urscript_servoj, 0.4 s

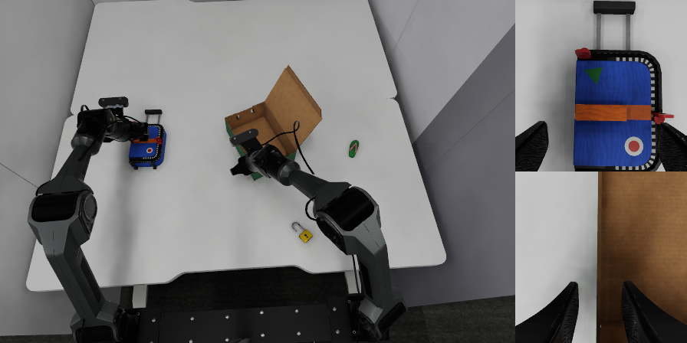R joints 35 124 -86 -14 28 21, 439 -29 69, 44 20 -87, 41 -91 0, 30. L joints 3 123 -101 -2 46 5, 529 323 109, 41 -1 -91, -3 -100 0, 82. Camera -21 -36 939, 44 -2 -90, -5 -100 -1
servoj([0.6122, 2.1583, -1.4990, -0.2485, 0.4934, 0.3680]) # right
rq_move(179) # right
servoj([0.0475, 2.1541, -1.7692, -0.0289, 0.8099, 0.0815]) # left
rq_move(45) # left

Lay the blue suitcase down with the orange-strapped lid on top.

servoj([0.6104, 2.1536, -1.4937, -0.2497, 0.4793, 0.3647]) # right
rq_move(178) # right
servoj([0.0478, 2.1518, -1.7658, -0.0353, 0.8106, 0.0880]) # left
rq_move(46) # left
